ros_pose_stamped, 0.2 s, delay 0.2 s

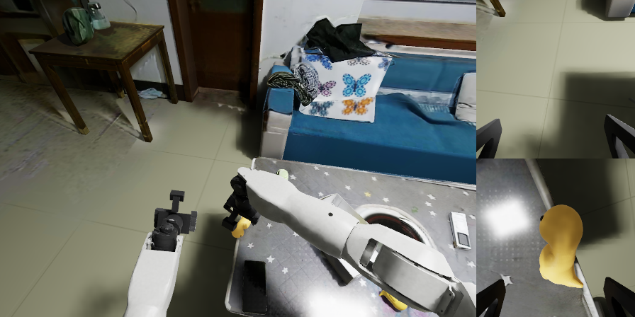R 598 44 89, -1 -1 -100, 53 85 -1, 84. L 596 275 116, 77 7 -64, -3 -99 -15, 89. Base. Camera 158 61 856, 69 1 -72, 1 -100 0
right_pose: {position: {x: 0.5975, y: 0.0438, z: 0.0889}, orientation: {x: -0.275, y: -0.961, z: 0.005, w: 0.004}}
right_gripper: {position: 0.0836}
left_pose: {position: {x: 0.5958, y: 0.2753, z: 0.1155}, orientation: {x: -0.903, y: 0.045, z: -0.422, w: 0.060}}
left_gripper: {position: 0.0891}
base: {forward: 0.0000, left: 0.0000, turn_left: 0.000}

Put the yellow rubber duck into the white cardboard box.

right_pose: {position: {x: 0.5951, y: 0.0538, z: 0.0857}, orientation: {x: -0.266, y: -0.964, z: 0.007, w: 0.001}}
right_gripper: {position: 0.0844}
left_pose: {position: {x: 0.5959, y: 0.2753, z: 0.1157}, orientation: {x: -0.903, y: 0.045, z: -0.423, w: 0.060}}
left_gripper: {position: 0.0898}
base: {forward: -0.0001, left: 0.0000, turn_left: 0.000}
